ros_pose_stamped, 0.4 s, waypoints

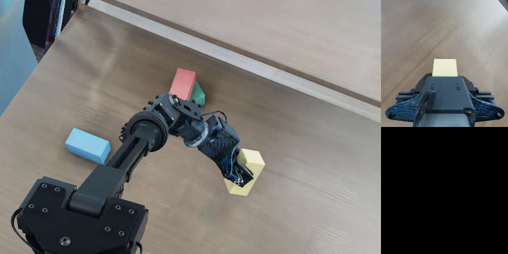R 344 -48 78, 14 -65 -75, -68 -61 40, 29. Camera 10 -139 851, 41 21 -89, 45 -90 0
pose: {position: {x: 0.3436, y: -0.0482, z: 0.0781}, orientation: {x: 0.876, y: -0.325, z: 0.193, w: 0.299}}
gripper: {position: 0.0291}

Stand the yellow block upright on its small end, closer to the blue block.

pose: {position: {x: 0.3297, y: -0.0299, z: 0.0718}, orientation: {x: 0.798, y: -0.428, z: 0.267, w: 0.329}}
gripper: {position: 0.0000}
